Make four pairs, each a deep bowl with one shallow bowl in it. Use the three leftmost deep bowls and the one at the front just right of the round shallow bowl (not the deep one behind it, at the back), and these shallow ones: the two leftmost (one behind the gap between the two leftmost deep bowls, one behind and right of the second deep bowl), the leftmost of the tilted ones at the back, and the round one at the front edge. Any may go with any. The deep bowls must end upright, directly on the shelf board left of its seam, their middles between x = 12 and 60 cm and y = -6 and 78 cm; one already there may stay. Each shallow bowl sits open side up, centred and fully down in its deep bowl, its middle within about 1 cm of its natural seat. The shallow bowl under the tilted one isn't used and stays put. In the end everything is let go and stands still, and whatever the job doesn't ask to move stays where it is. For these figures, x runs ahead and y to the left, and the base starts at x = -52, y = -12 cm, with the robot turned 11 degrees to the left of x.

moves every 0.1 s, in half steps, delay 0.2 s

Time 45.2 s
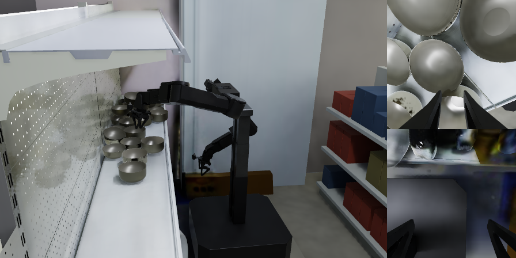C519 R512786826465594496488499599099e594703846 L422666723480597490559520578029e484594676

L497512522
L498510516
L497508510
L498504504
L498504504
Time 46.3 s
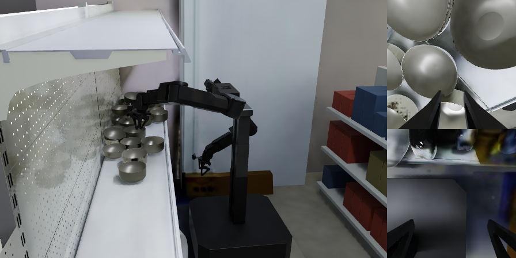C519 R512786826465594496488499599099e594703846 L421668727481598490560519578029e482595678

hold
L502526498
L504546497498500500500
L509556493
L507536495
L504524499
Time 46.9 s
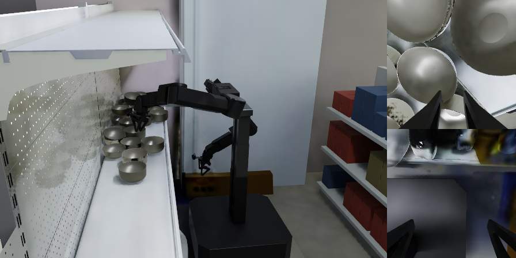C519 R512786826465594496488499599099e594703846 L421673727481598491558518579029e481597678

L502522498
L504530499e493526491
L504528499e493528491
L506522503
L500508498
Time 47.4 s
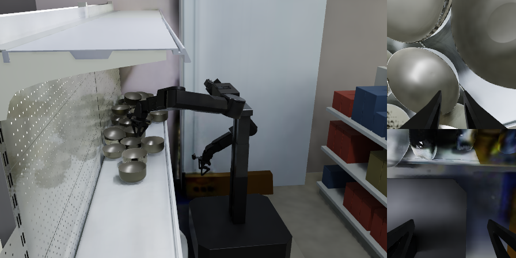C519 R512786826465594496488499599099e594703846 L420680726482598489559520579029e479601678

L500506498
L500512498
L500512498
L500506496
hold
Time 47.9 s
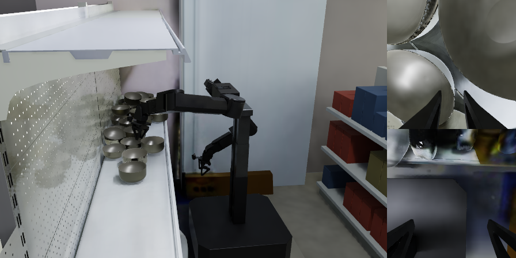C519 R512786826465594496488499599099e594703846 L421684726482598490559519579029e478605678

hold
hold
hold
hold
hold
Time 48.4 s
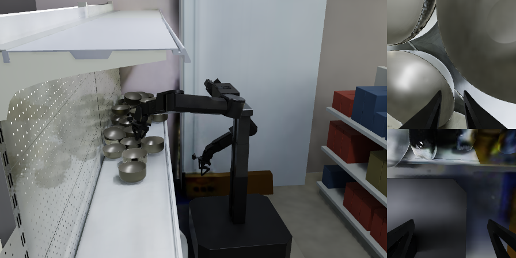C519 R512786826465594496488499599099e594703846 L421684726482598489559519578029e478605678

hold
L502498500500500502471
L502498500500500502471
L504484500500502500484
L500468500
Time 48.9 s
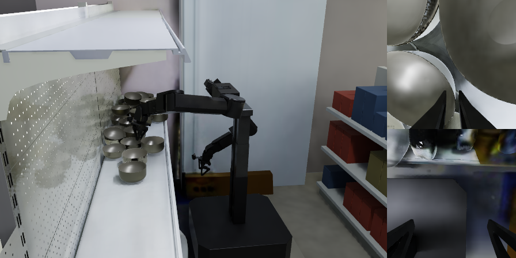C519 R512786826465594496488499599099e594703846 L421684726481598489559520578010e478605678

L500444498
L496414501
L492386501503498506497
L492376499503498504497
L498394466501500504497
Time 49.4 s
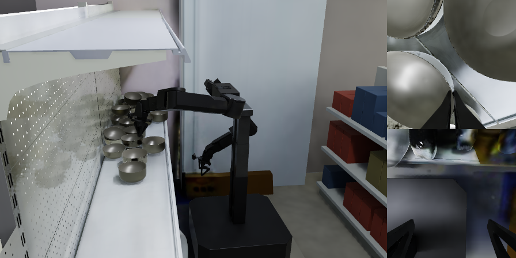C519 R512786826465594496488499599099e594703846 L422676725483598488560519577004e480601677

L504414434501500506497
L507448410503496506497
L510474417503498504497e554482450
L511486427e545486463
L515488427498500502497
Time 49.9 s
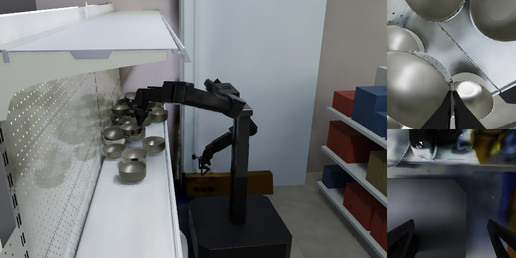C519 R512786826465594496488499599099e594703846 L424659714482598491562519576004e491593668

L515488429500502504497
L513486427
L515486429500502504497
L513486429
L511486431
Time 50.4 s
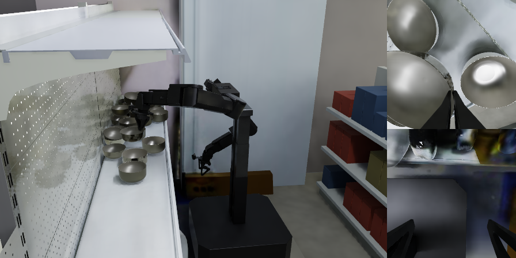C519 R512786826465594496488499599099e594703846 L428659696482598491564519574004e501594658

L504486450500498504497
L501484460
L499482460
L498482455500496504497
L495484459
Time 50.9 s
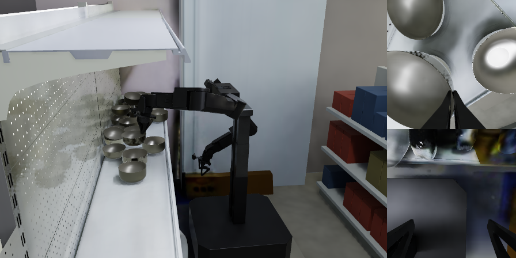C519 R512786826465594496487499599099e594703846 L433659686482598491567519571004e508596652

L494484467500496504497
L496482471500496504497
L495482473499496506497
L493482473499496506497
L495484473
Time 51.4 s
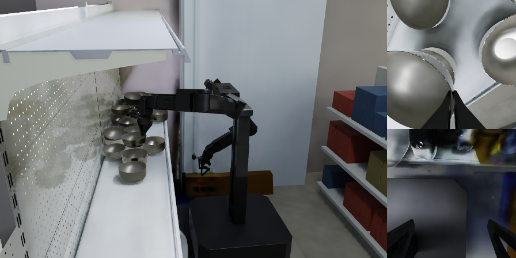C519 R512786826465594496487499599099e594703846 L434659680482598492568519571004e511597649

L495484475500496504497
L492484481500496504497
L492484487500494504497
L491484489500496504497e504502497
L493484491e504502497
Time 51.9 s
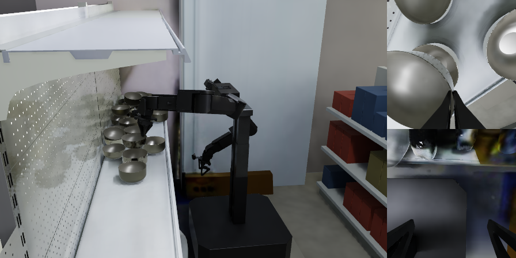C519 R512786826465594496487499599099e594703846 L434659677482598492568519571004e513598648

L491486491501496504497
L495494493
L496496498
hold
hold
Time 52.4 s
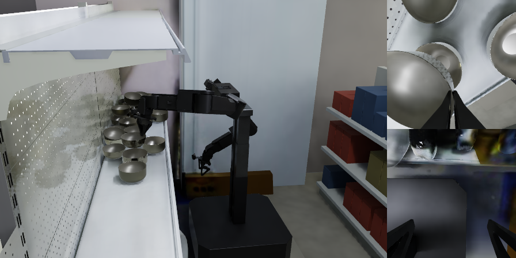C519 R512786826465594496487499599099e594703846 L434658675481598491567520572004e514598648

hold
hold
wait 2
L500530498498500502497
L500554498
L510570501
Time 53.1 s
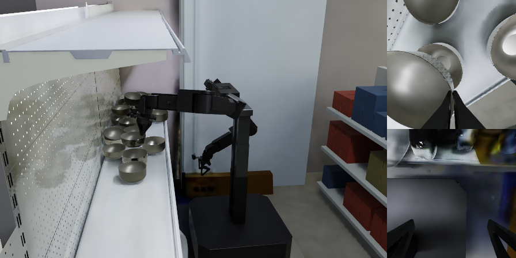C519 R512786826465594496487499599099e594703846 L433657675479597491566521572004e513598648

L511552505
L511542507e495526491
L507538507e497526492
L511542511502502498497
L509534511
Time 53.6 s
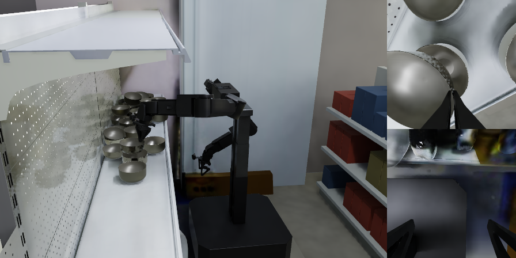C519 R512786826465594496487499599099e594703846 L432666673478597490564523573004e512602647

L509526511
L509528509
L509528509
L511528507
L511530509
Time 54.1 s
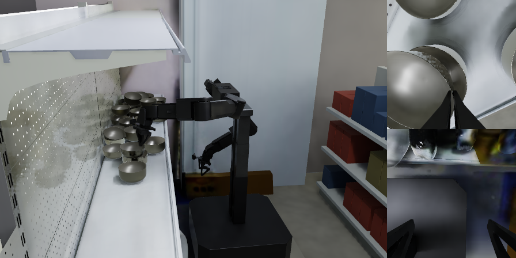C519 R512786826465594496487499599099e594703846 L432671673477597490564523574004e512605646

L511524509
L511520507499504496497e499514496
L509514507e499512496
L509512509
L507508509
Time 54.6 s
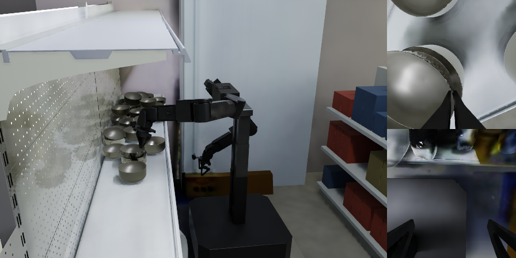C519 R512786826465594496487499599099e594703846 L432674673477597490564523574004e511606646

L507506509
L505506507
L503506504
L502504500
hold
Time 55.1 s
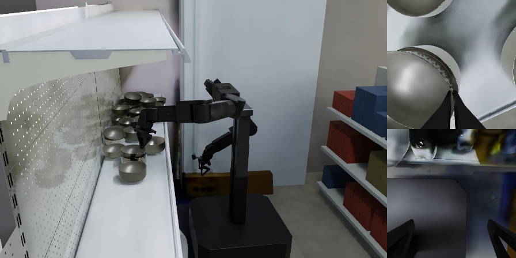C519 R512786826465594496487499599099e594703846 L432675674478597490565522573004e511607645

hold
hold
L500500500500500500527
L500500500500500500527
L500500500500500500521
hold
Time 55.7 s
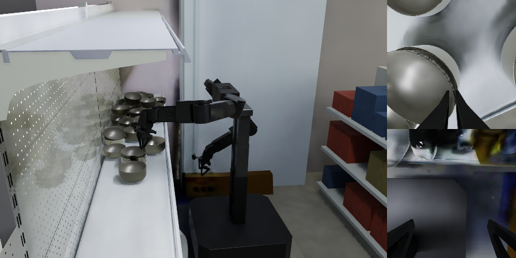C519 R512786826465594496487499599099e594703846 L433675674478597490565522573017e511608645

hold
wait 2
L500472502
L500444502
L470428527
L438418545501496506500
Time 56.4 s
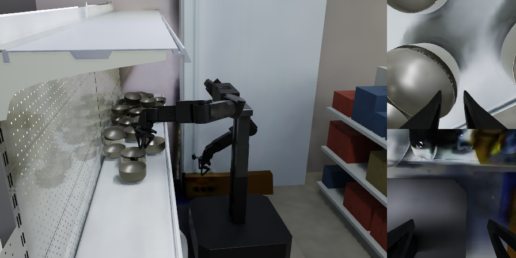C519 R512786826465594496487499599099e594703846 L434675674480597489566521572029e510607646

L424446559
L426470555500496502500
L434486546502494500500
L454488526502494500500e460478543
L456500529502494498500e458482545
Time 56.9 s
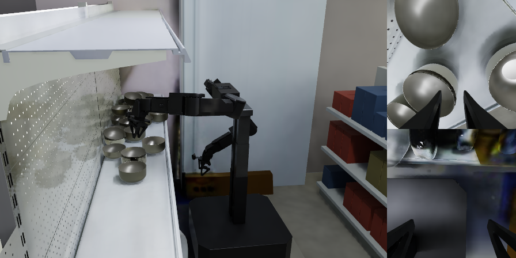C519 R512786826465594496487499599099e594703847 L423664685479597490565522573029e501602654

L448502528498494498500
L436492542
L453494534
L465510524502494500500
L469514520502494500500
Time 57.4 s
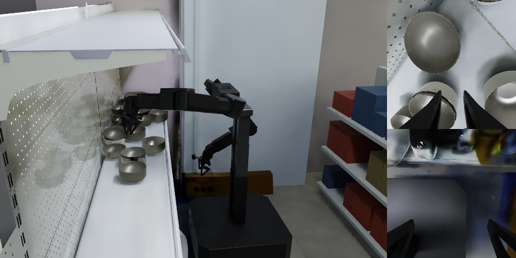C519 R512786826465594496487499599099e594703847 L412663695480597489564521574029e490599665

L469514520
L473510523
L476506517
L480506512
L482504512
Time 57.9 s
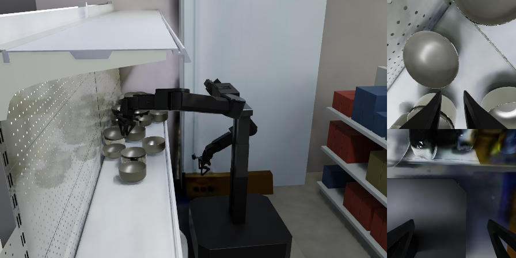C519 R512786826465594496487499599099e594703846 L406667699480597489563521575029e484601670

L482504514
L482504514
L484506516
L489502511
L491500507
